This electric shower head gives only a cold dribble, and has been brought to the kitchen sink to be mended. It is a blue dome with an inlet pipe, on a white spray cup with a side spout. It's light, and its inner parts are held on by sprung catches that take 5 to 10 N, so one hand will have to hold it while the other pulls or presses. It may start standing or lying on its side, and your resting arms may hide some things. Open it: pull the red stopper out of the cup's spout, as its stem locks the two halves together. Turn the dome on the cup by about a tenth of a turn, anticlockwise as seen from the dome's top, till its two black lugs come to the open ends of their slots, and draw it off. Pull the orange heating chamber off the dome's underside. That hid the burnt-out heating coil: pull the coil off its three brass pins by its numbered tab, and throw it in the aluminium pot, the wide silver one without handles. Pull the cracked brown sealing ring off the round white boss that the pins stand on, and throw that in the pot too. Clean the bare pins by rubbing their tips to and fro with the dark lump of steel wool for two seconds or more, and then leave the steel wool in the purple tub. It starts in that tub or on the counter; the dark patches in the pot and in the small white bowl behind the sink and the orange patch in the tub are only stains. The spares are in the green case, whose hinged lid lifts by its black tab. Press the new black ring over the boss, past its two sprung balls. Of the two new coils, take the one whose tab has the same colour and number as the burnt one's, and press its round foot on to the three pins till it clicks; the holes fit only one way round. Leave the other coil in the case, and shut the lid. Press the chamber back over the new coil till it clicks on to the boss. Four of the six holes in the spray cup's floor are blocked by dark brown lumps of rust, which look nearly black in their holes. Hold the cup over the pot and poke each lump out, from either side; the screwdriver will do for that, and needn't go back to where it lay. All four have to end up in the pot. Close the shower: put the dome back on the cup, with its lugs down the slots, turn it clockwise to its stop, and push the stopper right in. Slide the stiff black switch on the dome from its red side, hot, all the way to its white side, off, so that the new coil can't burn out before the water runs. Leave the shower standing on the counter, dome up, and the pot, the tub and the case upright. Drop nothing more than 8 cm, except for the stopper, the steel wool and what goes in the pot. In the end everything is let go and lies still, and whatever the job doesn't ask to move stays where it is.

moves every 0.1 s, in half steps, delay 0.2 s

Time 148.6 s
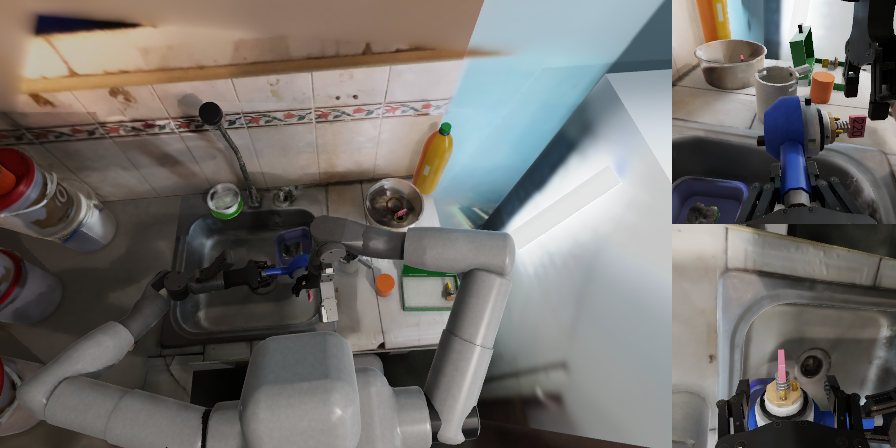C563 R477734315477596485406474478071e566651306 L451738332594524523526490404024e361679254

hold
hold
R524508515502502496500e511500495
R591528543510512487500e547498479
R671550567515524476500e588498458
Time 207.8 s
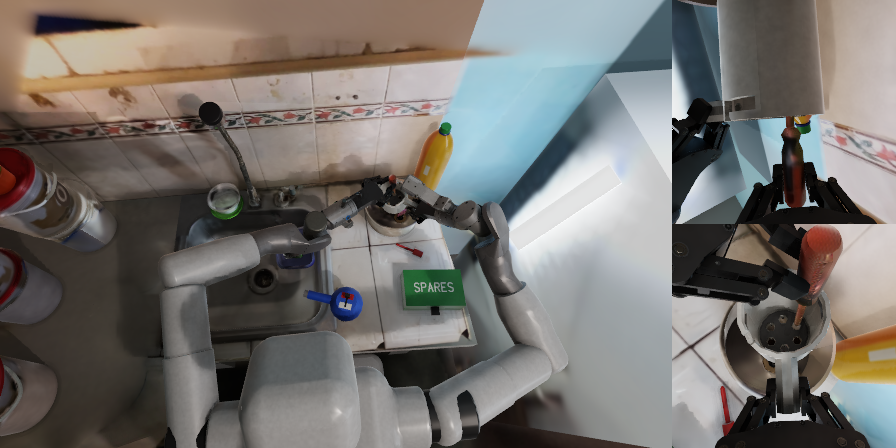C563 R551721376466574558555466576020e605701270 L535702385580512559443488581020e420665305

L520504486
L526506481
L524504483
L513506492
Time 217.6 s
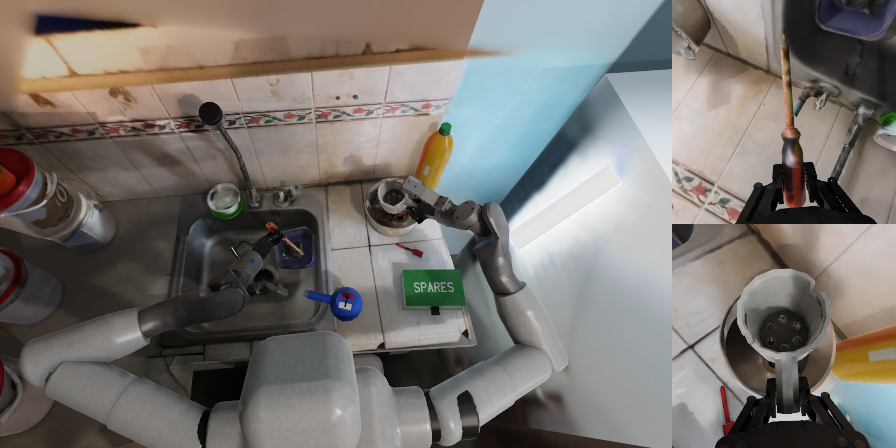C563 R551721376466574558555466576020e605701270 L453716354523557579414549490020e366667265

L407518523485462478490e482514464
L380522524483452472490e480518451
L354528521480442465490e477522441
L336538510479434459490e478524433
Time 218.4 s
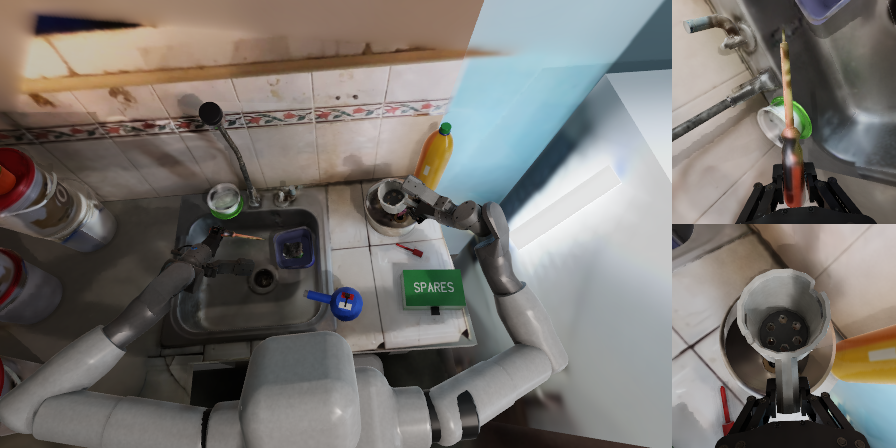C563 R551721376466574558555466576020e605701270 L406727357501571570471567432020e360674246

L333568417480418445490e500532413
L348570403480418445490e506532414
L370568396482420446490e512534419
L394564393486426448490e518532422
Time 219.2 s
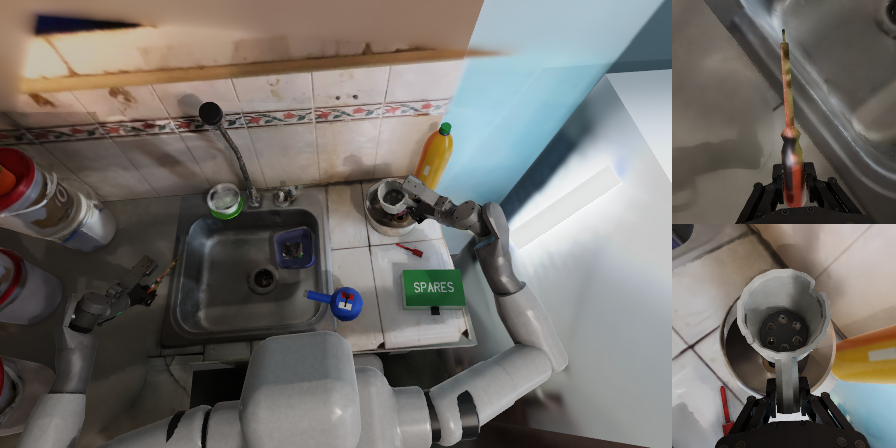C563 R551721376466574558555466576020e605701270 L353753322501589545587522455020e362687214

L478526445495470477490e514512469
L490516469497482488490e508506483
L495508487498494496490e503502492
L497504496
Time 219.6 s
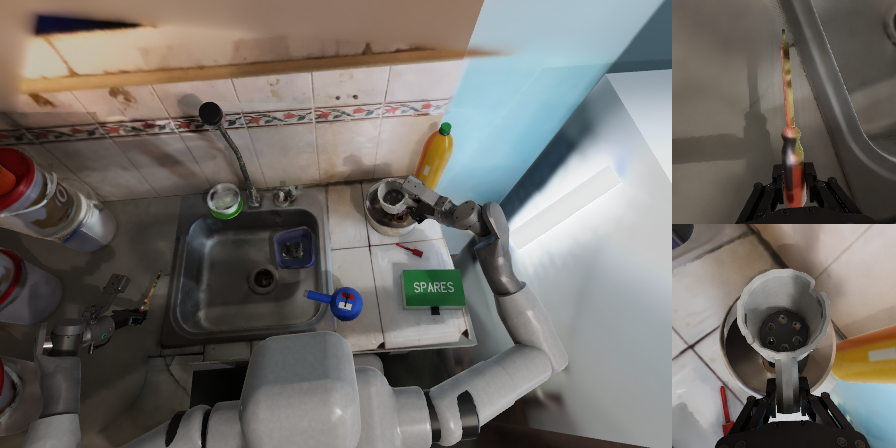C563 R551721376466574558555466576020e605701270 L347759309508590543598501479020e365690206

hold
hold
hold
hold
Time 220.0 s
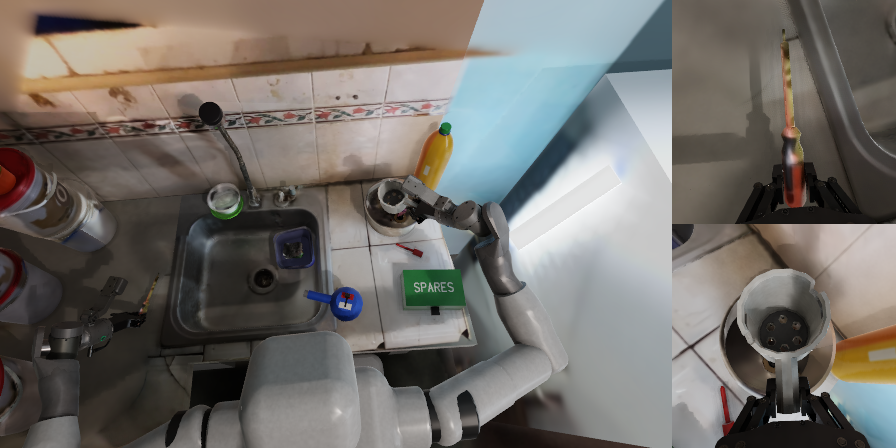C563 R551721376466574558555466576020e605701270 L346760308508590543598500481020e366690205

R500488500 L500508500
R500476500 L502514500
R502476502 L502514500
R504488502 L502516502
R504498500 L500520502
Re506484497 L500520500e493484507
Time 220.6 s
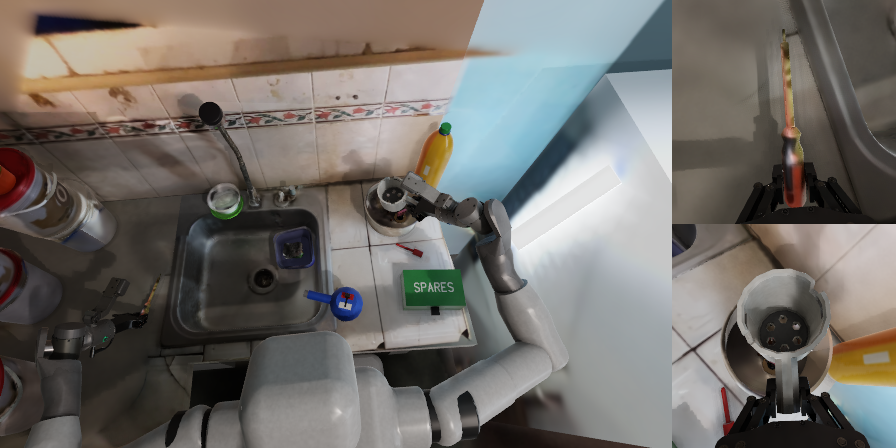C563 R550717376465574558555466576020e605700271 L346763307508590543598500481020e366690205

Re506484497 L500516500e493482507
R506500501 L498510498498500502523
L500504500498500500523
L500502500498500500519
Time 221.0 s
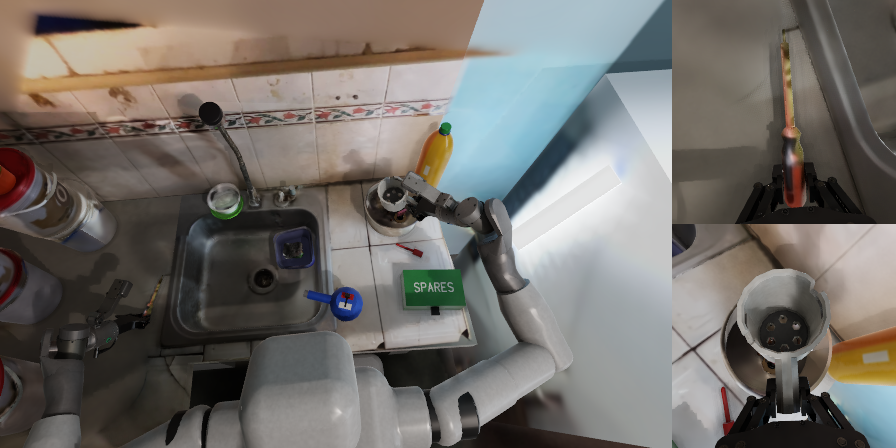C563 R551717376466574558555466576020e606698271 L346766308508590543598500481021e365688206

hold
hold
hold
hold
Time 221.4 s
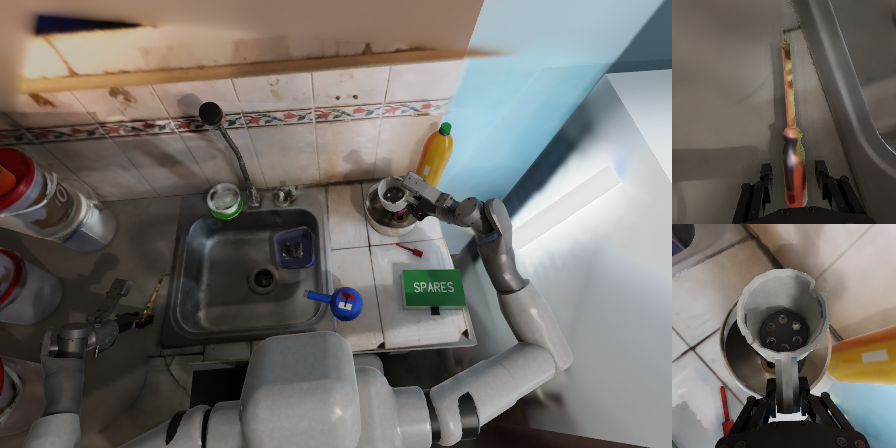C563 R551717376466574558555466576020e606698271 L346766308508590543598500481042e365688206

L500492496
L499484492
L497478492
L497480492
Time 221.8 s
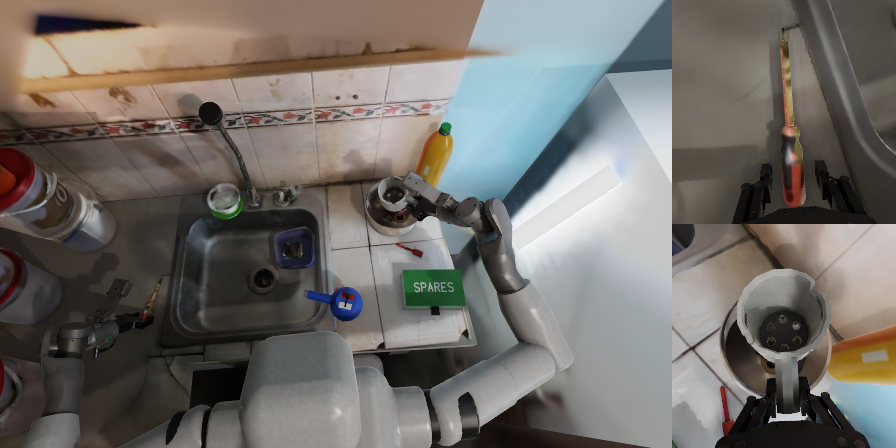C563 R551717376466574558555466576020e606698271 L346765307509590542598500481042e365688206

L497482492
L497484494
L497486494e501486494
L498488496e500484496
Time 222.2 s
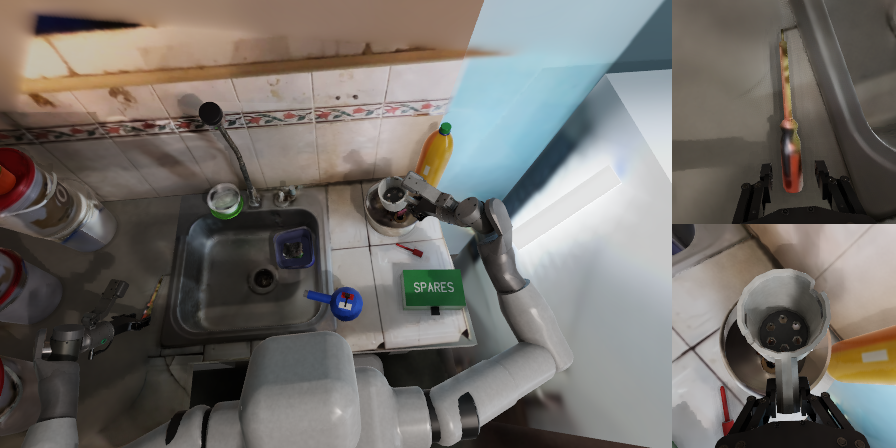C563 R551717376466574558555466576020e606698271 L346762306509590542598500481042e366688204

Re504488498 L498488498
Re504488498 L500488500
L500488500
L498490500
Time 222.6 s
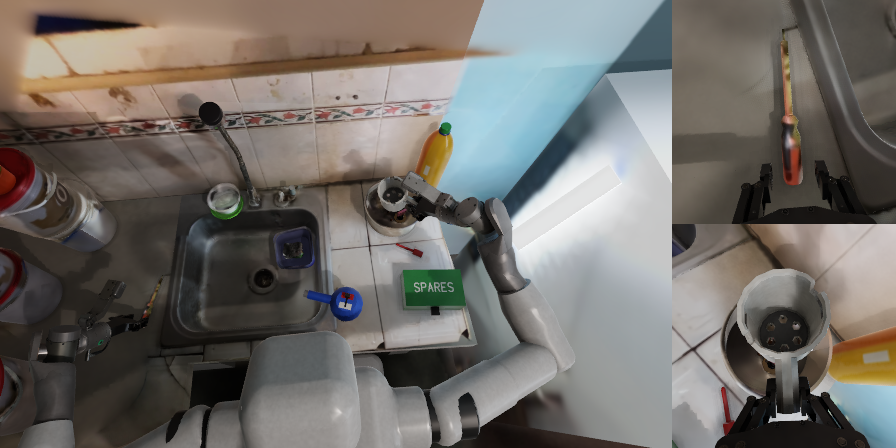C563 R551717376465574558555466576020e606697271 L346760305508590542598500481042e366686204

L498490500
L498490498
L498490498e500484498
L498492498e500482498
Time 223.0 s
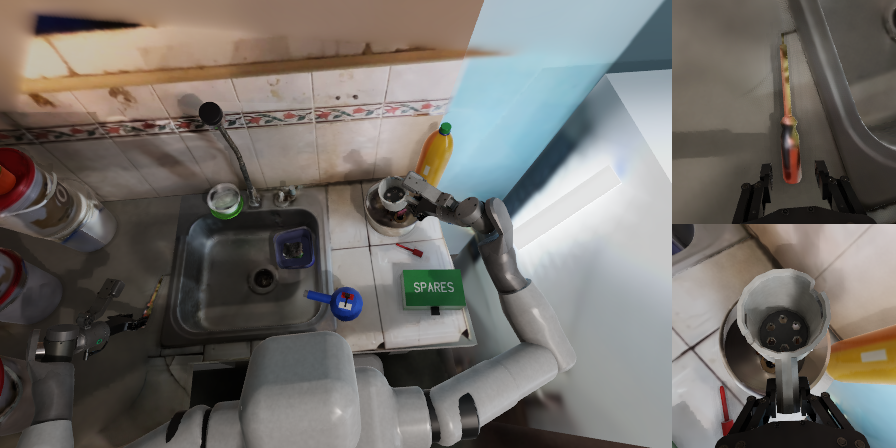C563 R551717376466574558555466576020e607697271 L346758305509590542598500481042e366685204

L496494498
L500492502
L500490502
L500490502
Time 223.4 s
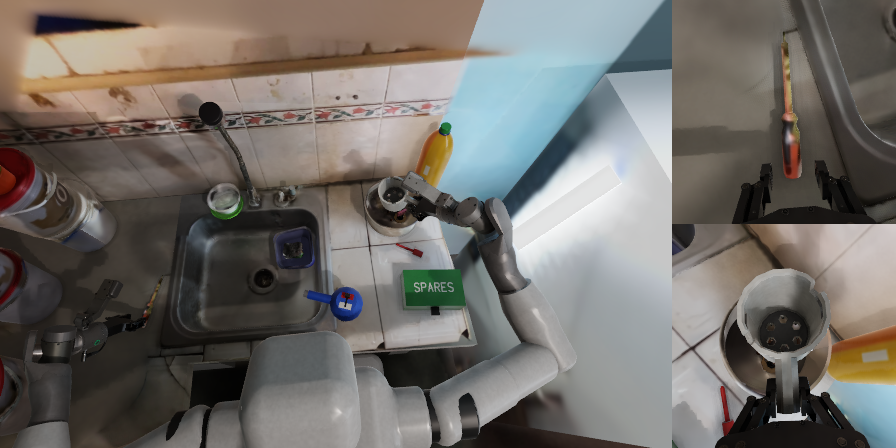C563 R551717376466574558555466576020e607696271 L346757304508590542598500481042e366683203

L500490500
L500490500
L500492500
L498496500
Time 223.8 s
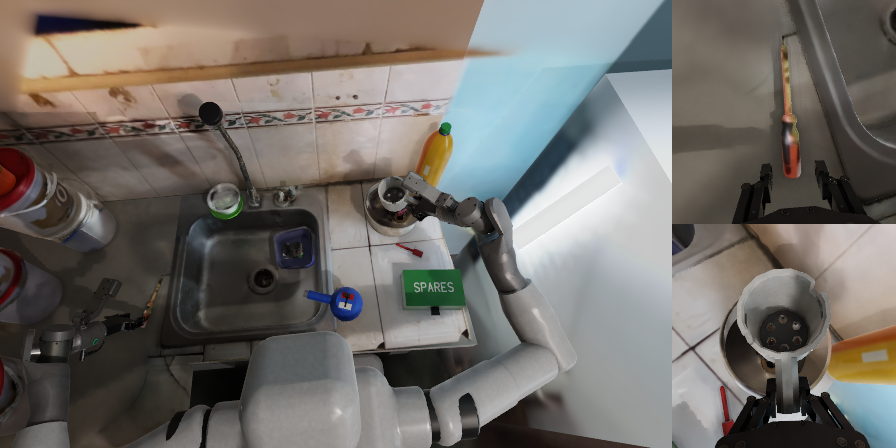C563 R551717376466574558555466576020e607696271 L346755305509590542598500481042e366683203

Re504490500 Le500488500
Re504490500 Le500488500
hold
hold
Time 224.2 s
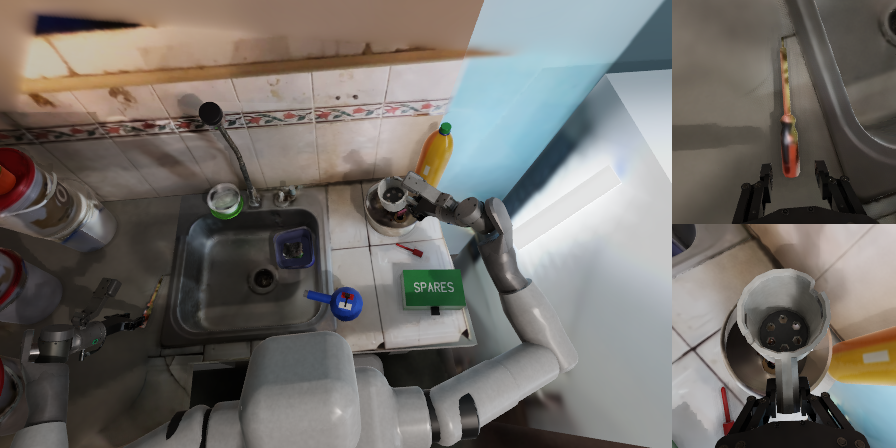C563 R551717376465574558555466576020e607696271 L346755304509590542598499481042e366682203

hold
hold
hold
R491502495498500500490e500496502
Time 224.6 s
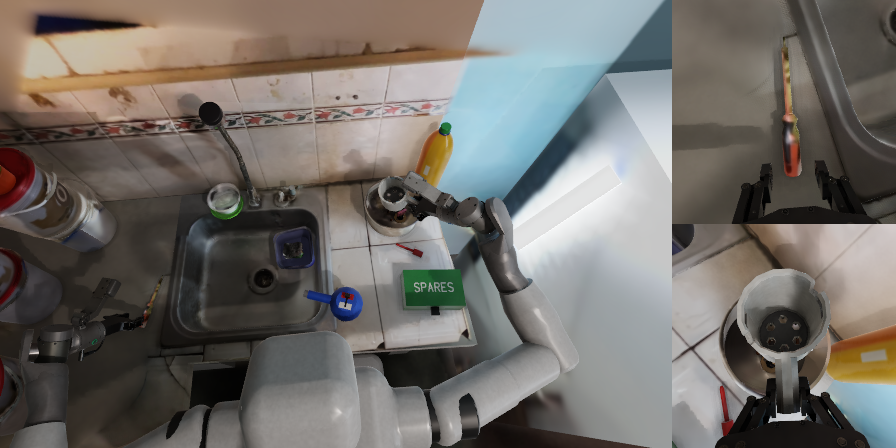C563 R551717376466574558555466576020e607695270 L346754304508590542598500481042e366682203

R464508480496494503490e502490500
R432518460491486507490e504484498
R413532439485480508490e506478497
R407540420480480512490e509474495
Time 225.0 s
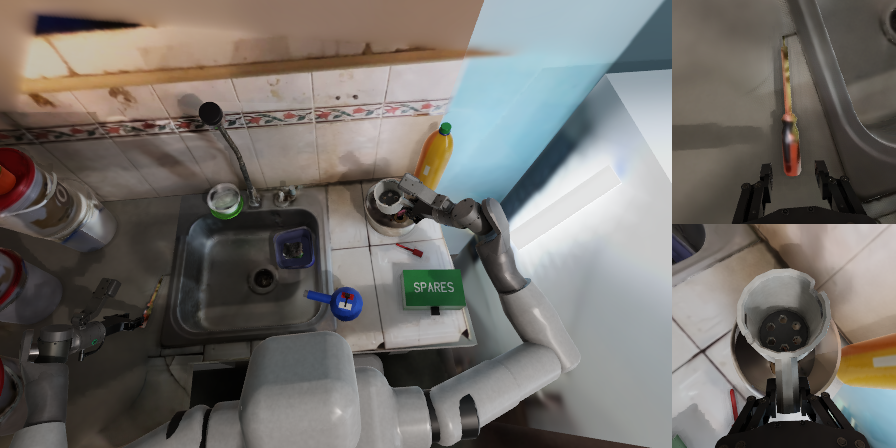C563 R546719373462574555554469578020e608694270 L346754304508590542598500481042e366682203

R410542409478482512490e509474491
R423544404474484511490e509476491
R436540410474488511490e507478493
R456530428481494508490e507482493
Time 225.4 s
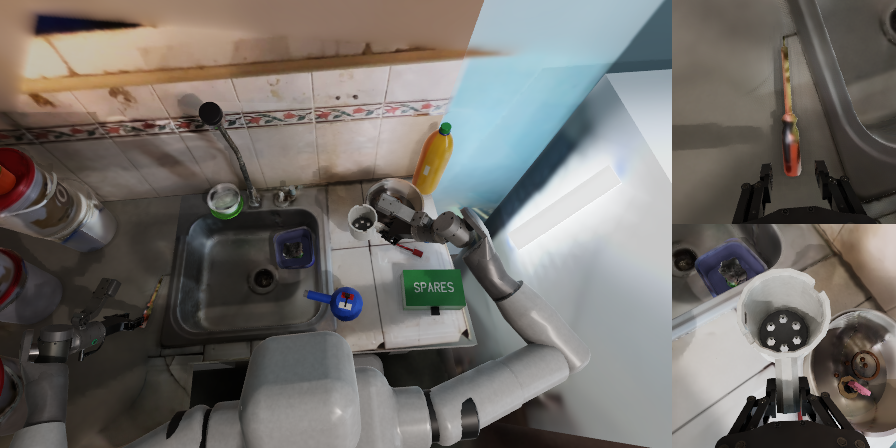C563 R527726356449577538545487588020e609689269 L346754304508590542598500481042e366681203

R475518453488496503490e505488495
R490508479e502494498
R498502496
hold
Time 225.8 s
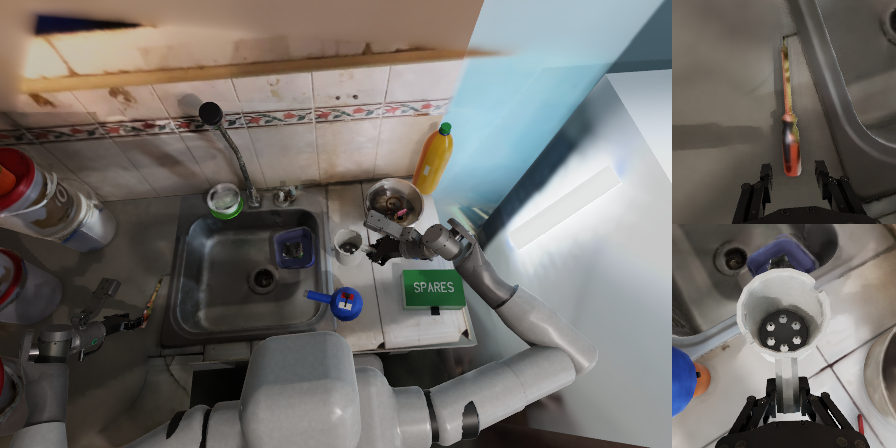C563 R519732344444579526541500591020e610686268 L346754304508590542598500481042e366681203

hold
hold
L498502502500504504500e500498500
L489510505500510516500e500494500
L481518510502520532500e500490500
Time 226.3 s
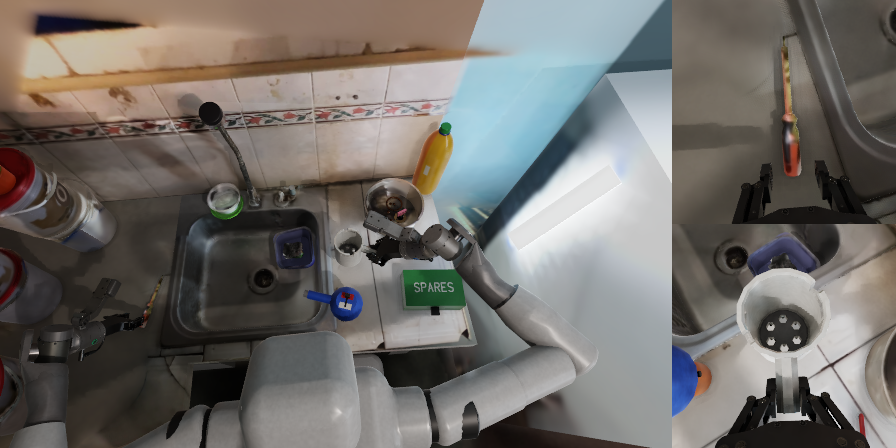C563 R519732344444579525541500591020e610686268 L345754304508590542598500481042e366681203

L480522518504532547500e500486502
L492522529506544553500e497482506
L519516545509554556500e497478510
L553508559516564552500e497476510
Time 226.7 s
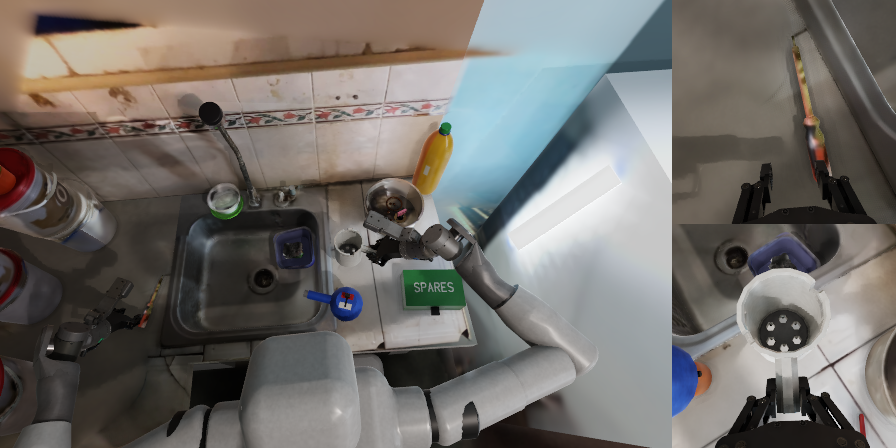C563 R519732344444579525541500591020e610686268 L340757309491588546589528464042e366679203

L597502564521572547500e497476512
L638498559524578537500e497476512
L680496544525580525500e496478514
L703496520527578513500e496480514
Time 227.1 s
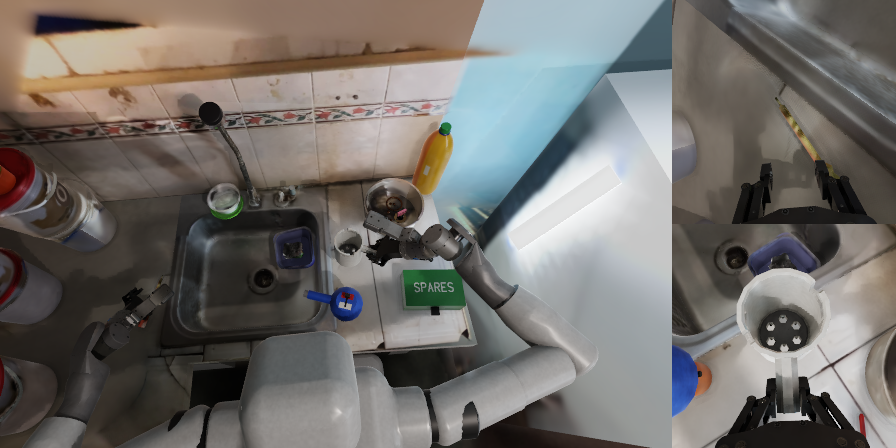C563 R519732343444579525541500591020e610686268 L353756323485574565546564438042e365675206

L712492495524574503500e496482514
L699490474519566496500e497484512
L672486462515554492500e497488512
L630488461511540491500e499492508
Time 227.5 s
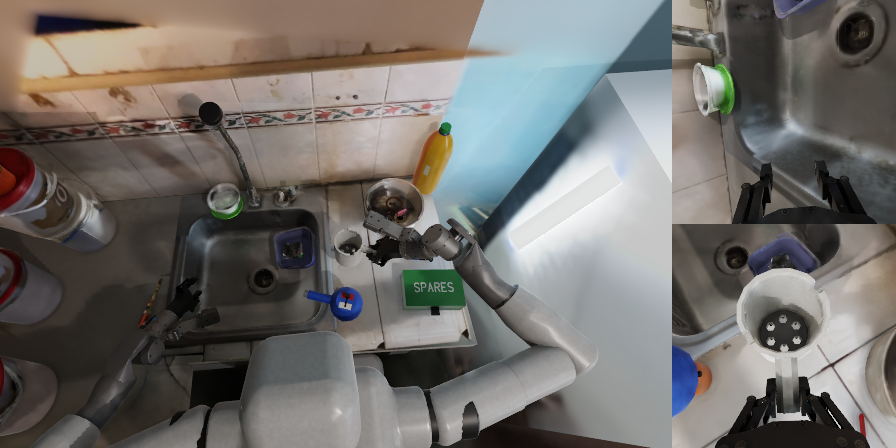C563 R519732343444579525541500591020e610686268 L393752327519559579504580440042e364671208

L576494471505524495500e500494504
L528500485500508498500e500498502
L505502495
hold
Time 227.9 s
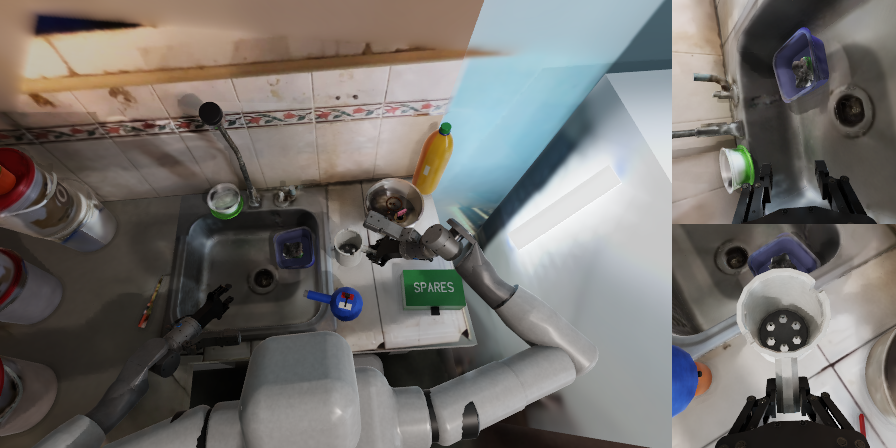C563 R519732343444579525541500591020e610686268 L416750321541552575494584446042e364669210

hold
hold
L502500504504502500500e498502504
L514492518510510501500e492508517
L530484532520522500500e486518537
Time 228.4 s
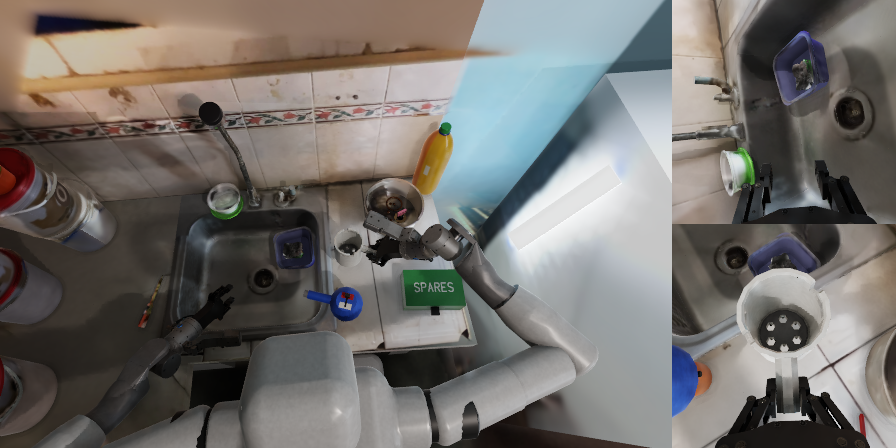C563 R519732343444579525541500591020e610686268 L417749321541551575493584446042e363669210

L549474542530536500500e481528554
L565472542535546496500e479536570
L581470534537552494500e482542582
L592472521535558492500e487546593
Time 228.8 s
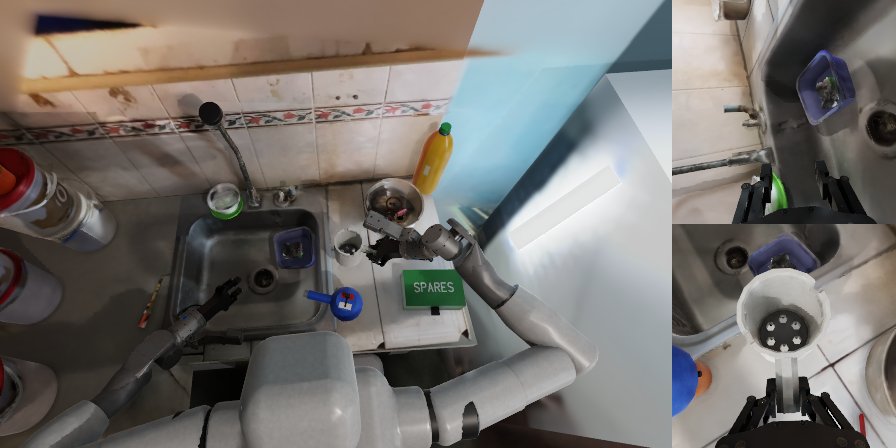C563 R519732343444579525541500591020e610686268 L425745327557538573485592464042e361673218

L598480504532564488500e494552602
L596488487526568485500e505556609
L590498475518566486500e515554609
L578504469512564487500e525552608
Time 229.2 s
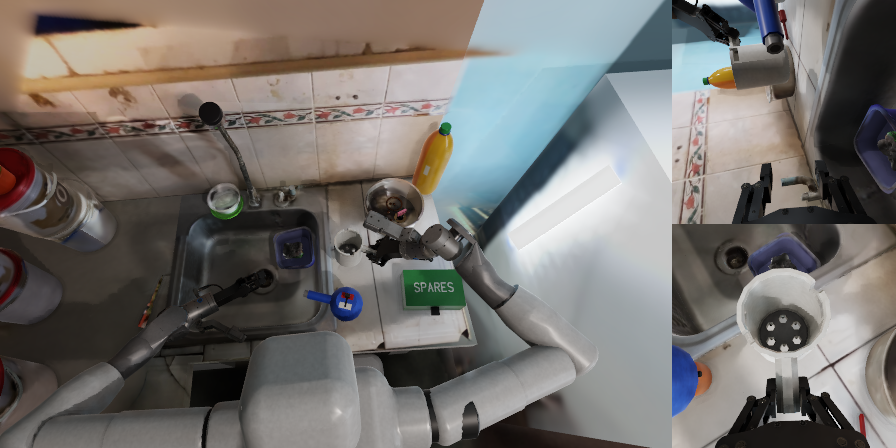C563 R519732343444579525541500591020e610686268 L445740328587517547483599496042e359683237

L566506470504560486500e534550603
L557506477497554490500e541546596
L548508484495544493500e543540582
L540506489493536495500e542534570
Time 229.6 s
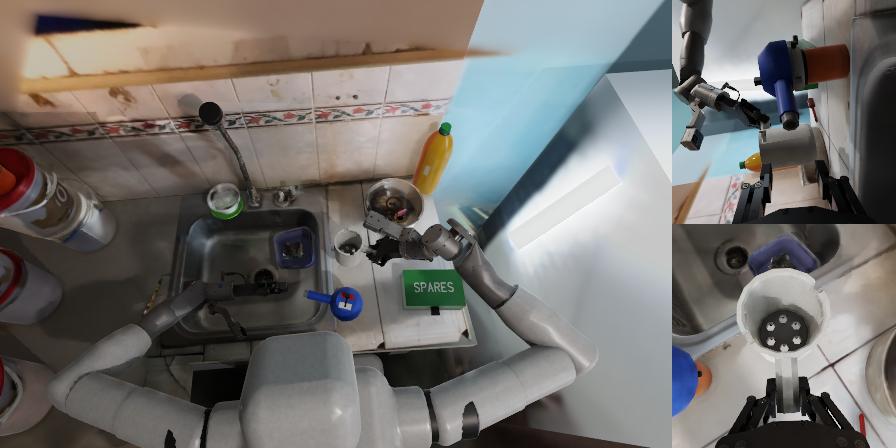C563 R519732343444579525541500591020e610686268 L461740320600505503495600507042e364693258

L531504494490528497500e540528555
L522502499492520497500e531520542
L514502504494510497500e521512525
L505502505e509504511
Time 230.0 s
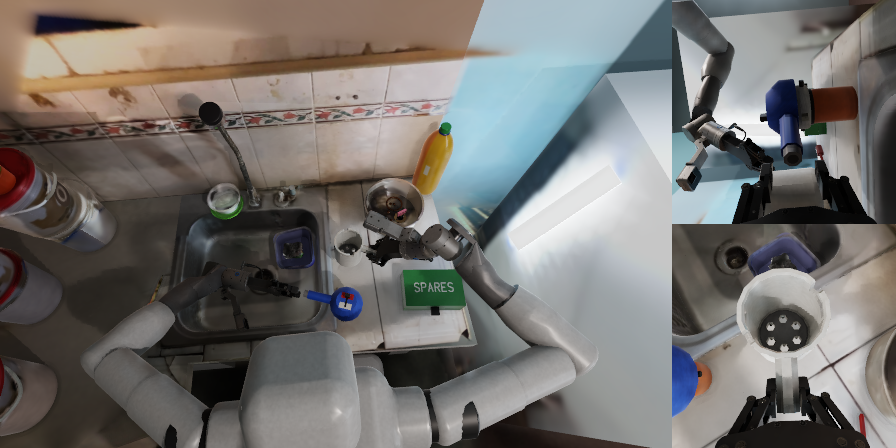C563 R519732343444579525541500591020e610686268 L468742317597501477499600501042e371700271

hold
hold
hold
hold
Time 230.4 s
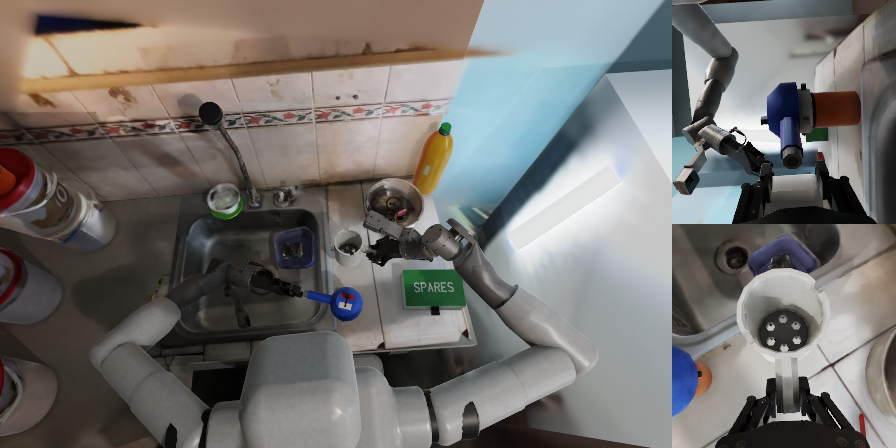C563 R519732343444579525541500591020e610686268 L469742317597500475500600500042e374701274

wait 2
R500510500500502500490 L513500495
R498522498500504500490 L523500493
R498532496500506500490 L529498489
R499532494 L529498491
R501528494498504500490 L525498491
R501528494498506500490 L525498491502500500500e505490513
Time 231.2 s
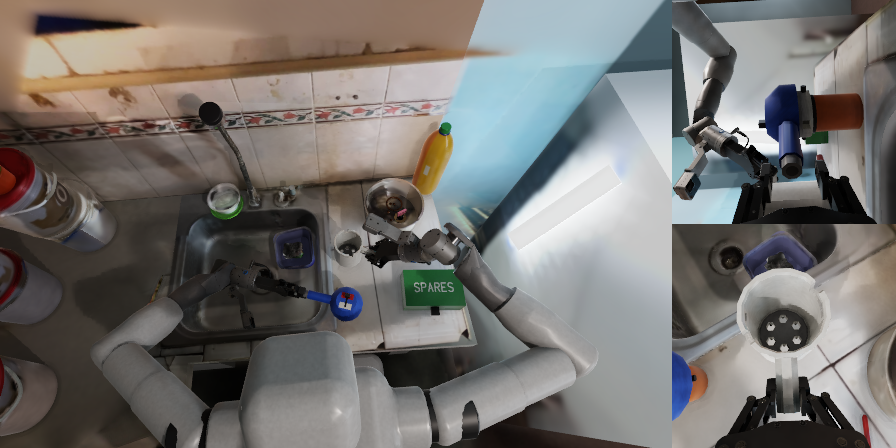C563 R518736344444578528544499590020e610687267 L473742316597500475500600499042e374701274

R501530494 L527498491e506488515
R499532494498504500490 L529500489
R498532496498506500490 L529500489
R499526494 L525498491
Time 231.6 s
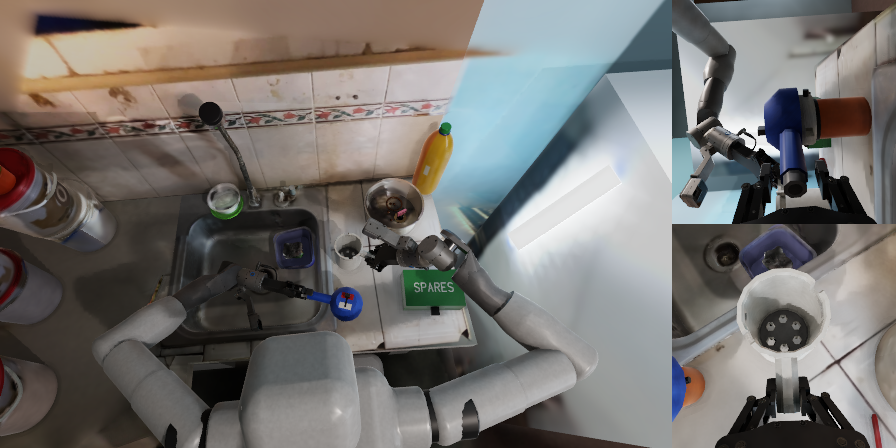C563 R518741343445578529547500588020e611688266 L479742315597500475500600500042e375700276

R499522494 L513498493
R498518498 L504500497
R500512500 L502502498500500498460e503492508
R500506500e502492500 L502502498500500498460e503492508
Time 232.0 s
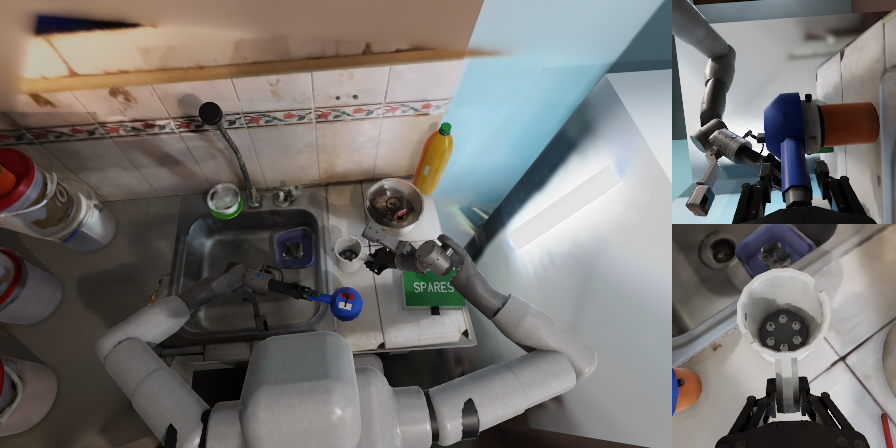C563 R518745342446579530548500587020e611689266 L482742314597501475500600501042e376700277

Re502492500 L500500500500500500471
L500500502500500502477
L500500502500500500477
L498500500500500500477
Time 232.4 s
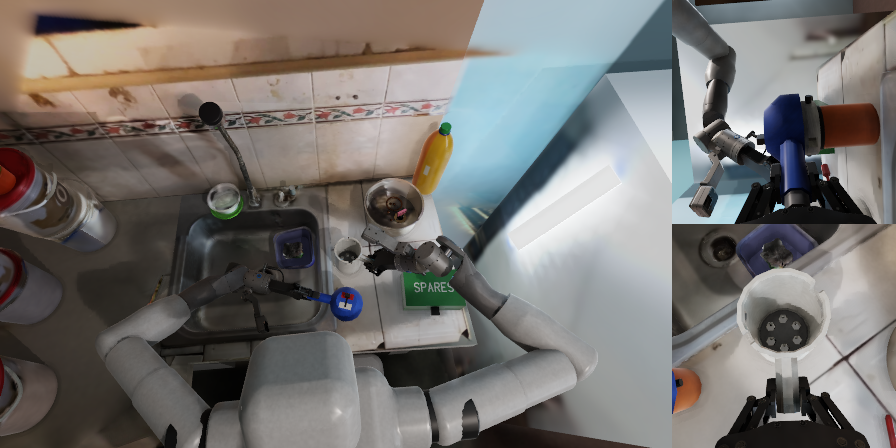C563 R518746342446579529548501588020e611688266 L483742313597500475500600501024e376699277

L498488500
L500476500
L500466500
L500464500
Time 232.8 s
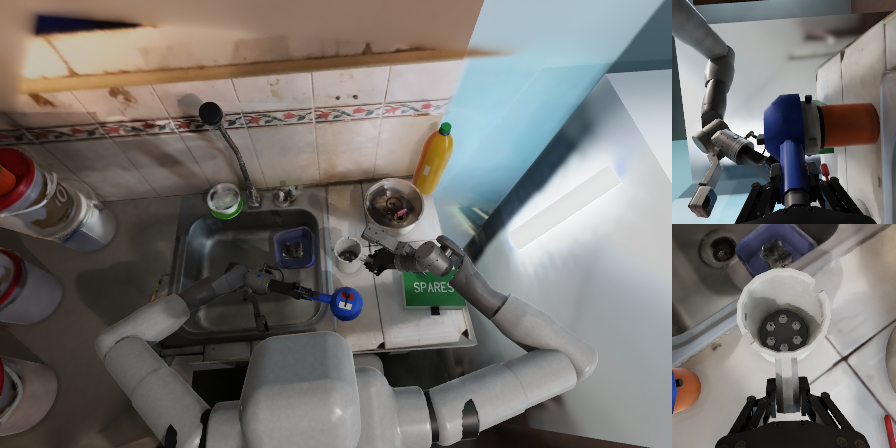C563 R518746342446579530548501588020e611688266 L483741313597501475499600500024e376699277

L500462502
L500462502
L500462502e494472503
L500462502e496470503
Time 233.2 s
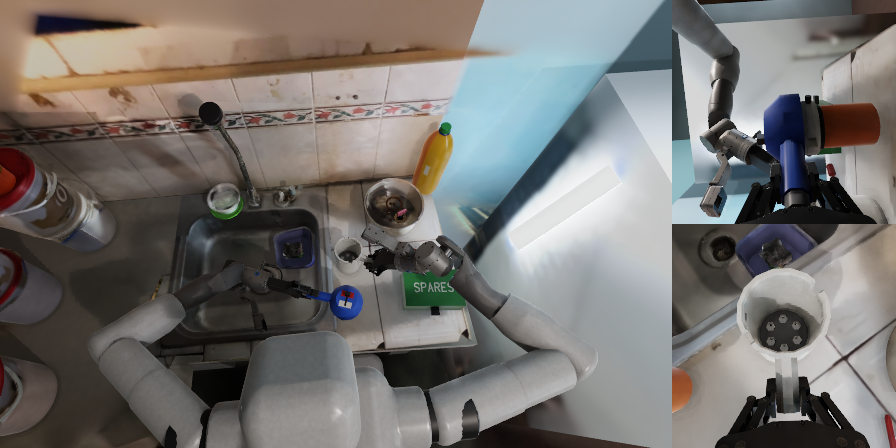C563 R518746342446579529548501588020e611688266 L483736313597501475499600500024e374696276

L500464500
L500466500
L500464500
L500464500
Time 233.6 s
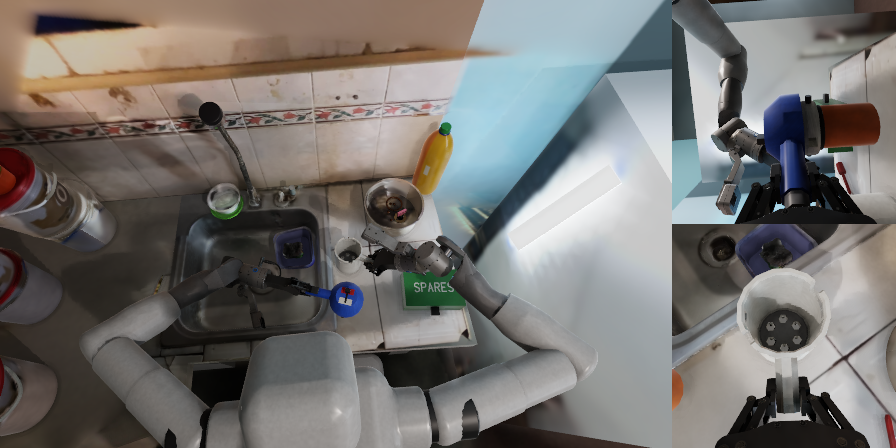C563 R518746342446579529548501588020e611688266 L483729313597501475499600500024e373692276

L500464500
L500466502e498472504
L500474502e499474506
L500478500
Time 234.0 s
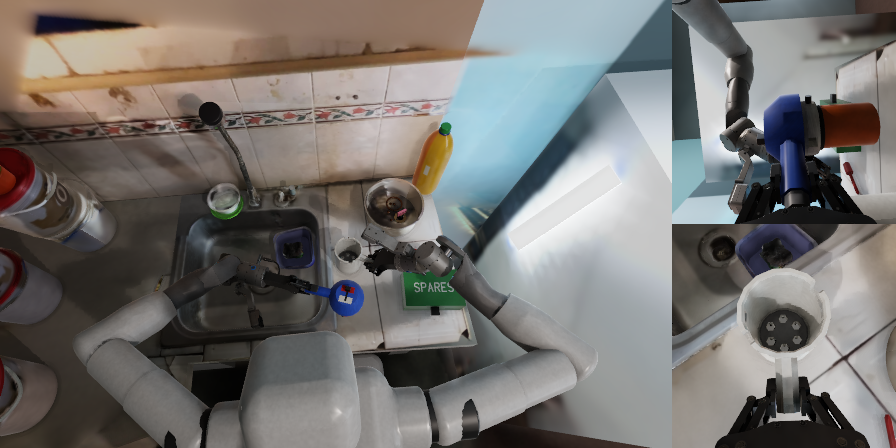C563 R518746342446579529548501588020e611688266 L483724313597501475499600500024e372689275

L502476498
L500474500
L500478500
L500480500
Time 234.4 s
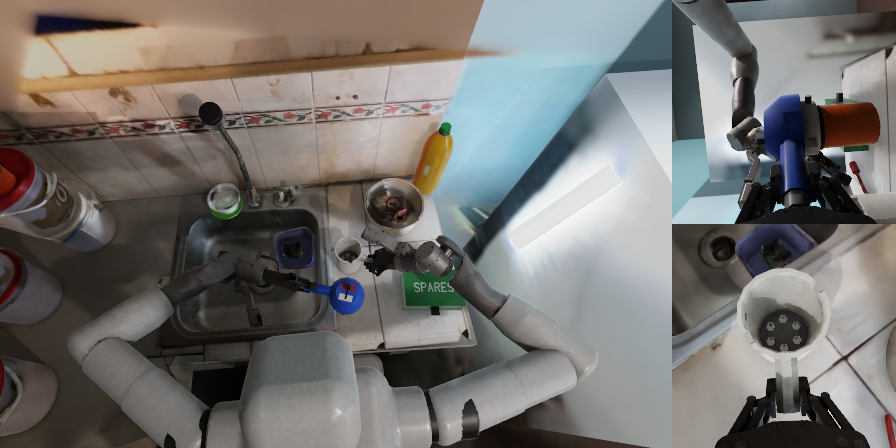C563 R518746342446579530548501588020e611688266 L483720313597501475499600501024e371685276

L500480500e502478504
L500482500e502476504
L500482500
L502484498
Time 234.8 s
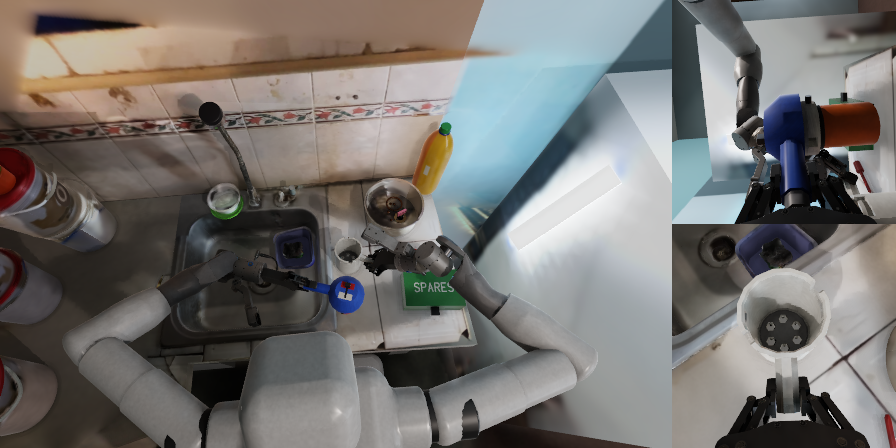C563 R518746342446579530548501588020e611688266 L482717314597501475499600500024e371683275

L502486500
L500486500
L500486500
L500486500e502480504
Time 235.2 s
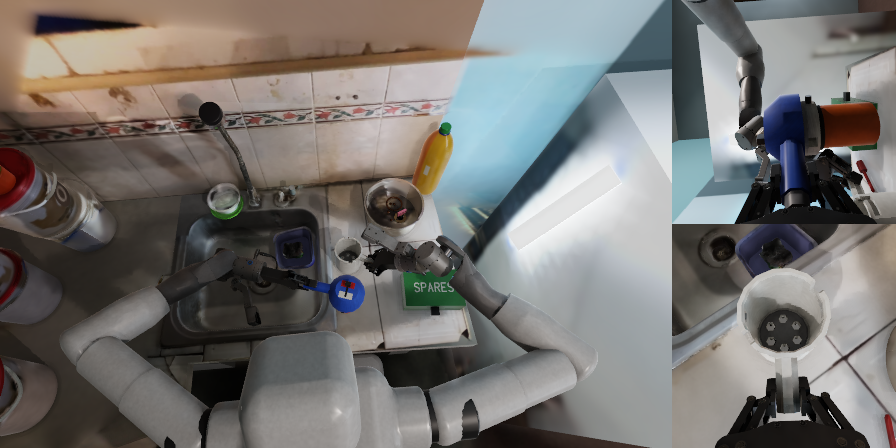C563 R518746342446579530548501588020e611688266 L483715314597501475499600501024e371681276

L500488500e503478504
L502488500
L502486498
L502486498
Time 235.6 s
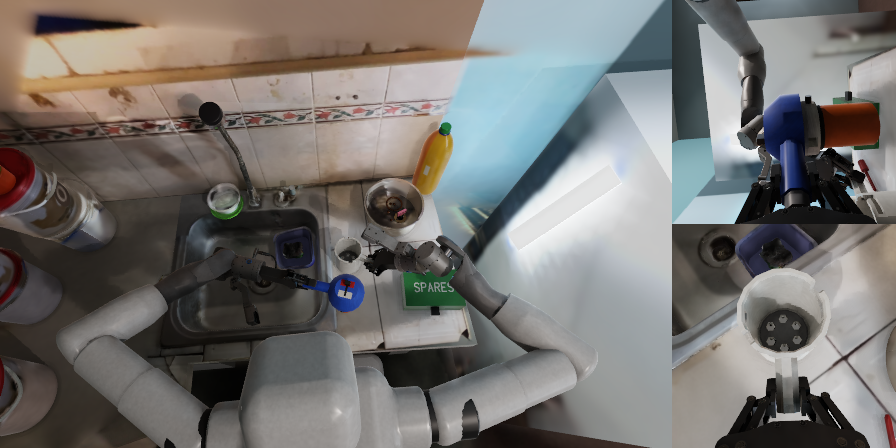C563 R518746342446579530548501588020e611688266 L482714314597501475499600501024e371678276

L500488498
Re502490500 L500488500
Re502490500 L500488500e504482502
L500488500e503480504
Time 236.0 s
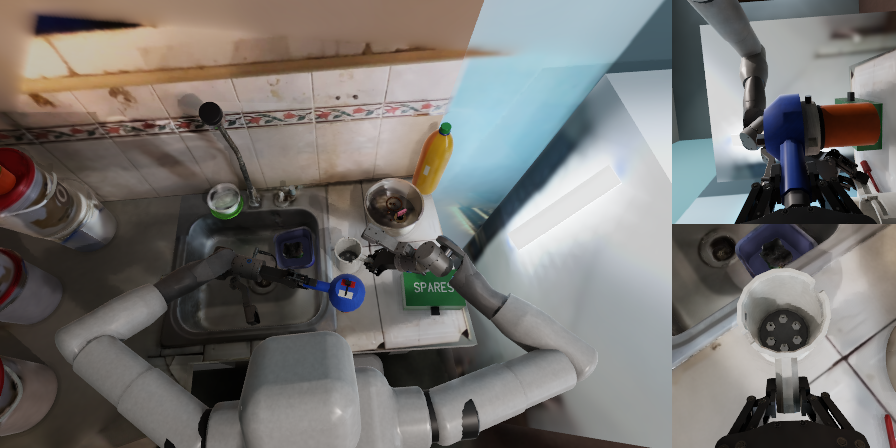C563 R518746342446579530548501587020e611688266 L483712313597501474499600501024e371677276

L502490500
L502492500
L502494500
L500494500
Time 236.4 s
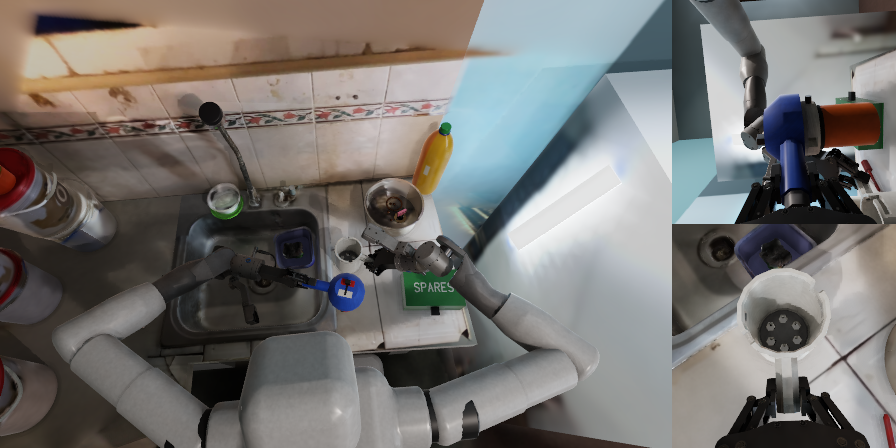C563 R518746342446579530548500587020e611687266 L482711314597501475499600501024e371675276

L500494500
L500496500
hold
hold
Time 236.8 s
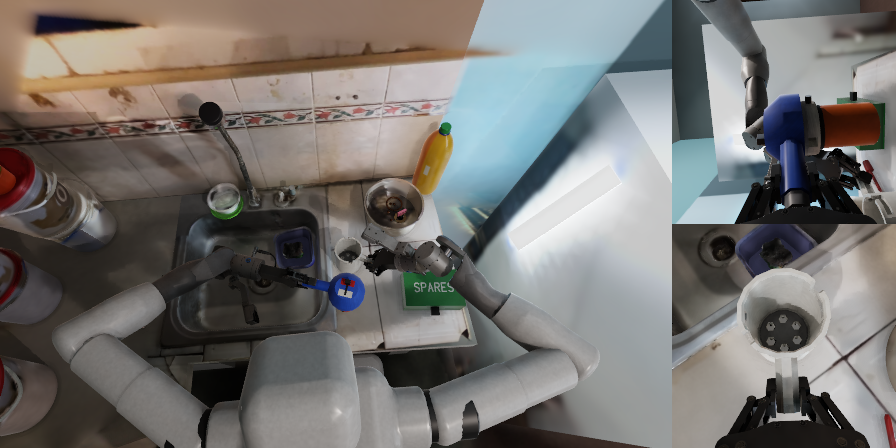C563 R518746342446579530548500588020e611687266 L482711314597501475499600501024e371675276

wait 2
L494498532506490499490e495508493
L471494605516464500490e483526476
L436490665520442502490e475538459
L426488644516448502490e476530463
L458494567508476501490e488514480
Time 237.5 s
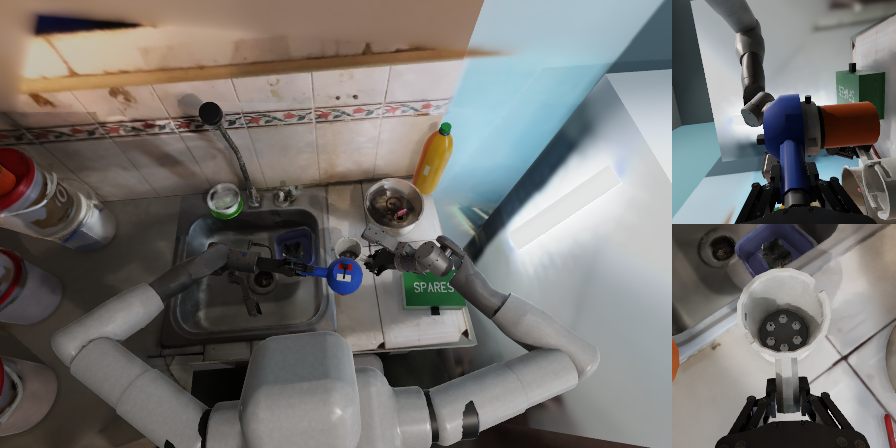C563 R518746342446579530548500587020e611687266 L479710327600502490498600507024e370678274

L488500515
hold
hold
hold
